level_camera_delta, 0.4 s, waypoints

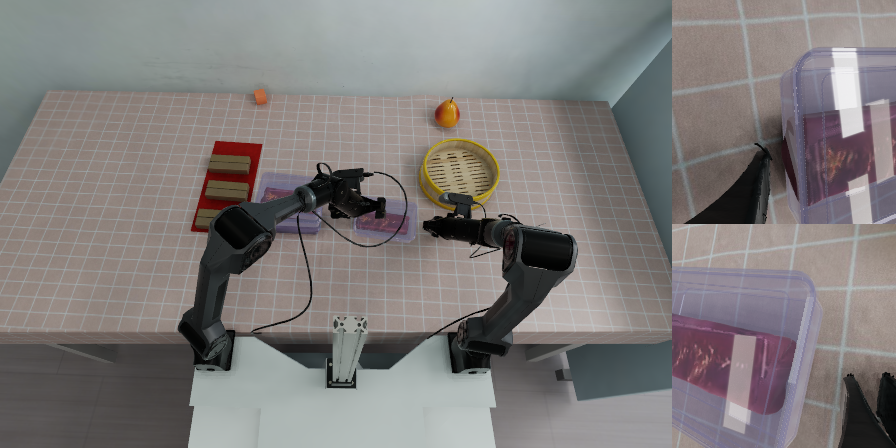R 265 974 505, -43 77 48, 89 44 9, 14. L 86 943 526, 43 88 20, 90 -39 -21, 99. Camera 999, 1 89 46, 100 -1 0

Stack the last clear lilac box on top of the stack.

R491500501500500500499 L508503499500501500501
